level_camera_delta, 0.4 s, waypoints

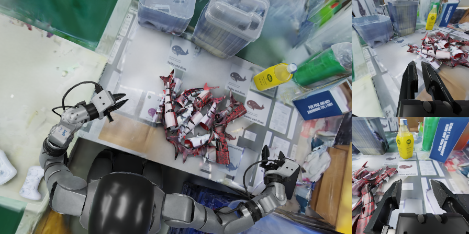R 545 734 -23, 31 41 86, 94 1 -34, 60. L -9 730 153, 82 33 47, 51 -3 -86, 13. Camera 875, 22 97 13, 97 -22 0

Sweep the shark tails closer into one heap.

R497489507501497497499 L504493497503502499499
